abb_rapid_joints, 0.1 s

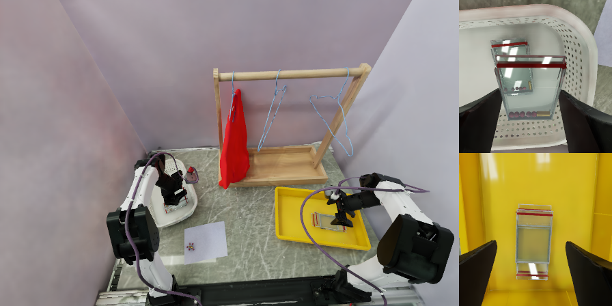R joints -26 93 67 -76 -39 -109, 258 -339 122, 14 63 -76, 98 -19 2, 85. L joints 6 109 94 -70 21 78, 370 320 131, 11 -35 -93, -95 -30 0, 66. Camera -53 73 893, 66 -1 -75, -5 -100 -3
T_ROB_R: MoveAbsJ [-25.7,92.8,67.3,-75.6,-38.5,-108.9], vmax, fine, tool0;
T_ROB_R: g_MoveTo 85.1;
T_ROB_L: MoveAbsJ [6.5,109.3,93.8,-70.4,20.7,78.4], vmax, fine, tool0;
T_ROB_L: g_MoveTo 66.0;

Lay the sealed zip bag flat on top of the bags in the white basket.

T_ROB_R: MoveAbsJ [-25.3,93.7,67.1,-73.3,-33.1,-105.9], vmax, fine, tool0;
T_ROB_R: g_MoveTo 85.6;
T_ROB_L: MoveAbsJ [5.2,116.2,97.4,-68.2,13.0,72.9], vmax, fine, tool0;
T_ROB_L: g_MoveTo 54.5;
